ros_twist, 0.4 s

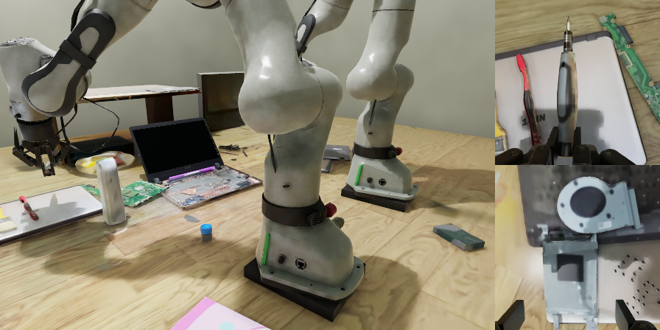R 389 -352 99, 0 3 -100, -95 -31 0, 88. L 667 462 139, 28 -12 -95, -36 -93 1, 17. Camera -290 772 437, 58 -74 -32, -79 -62 0

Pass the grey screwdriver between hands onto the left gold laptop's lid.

right_twist: {linear: {x: -0.001, y: 0.001, z: 0.001}, angular: {x: 0.00, y: -0.01, z: 0.00}}
right_gripper: {position: 0.087}
left_twist: {linear: {x: 0.000, y: -0.001, z: -0.110}, angular: {x: -0.01, y: -0.01, z: 0.08}}
left_gripper: {position: 0.000}
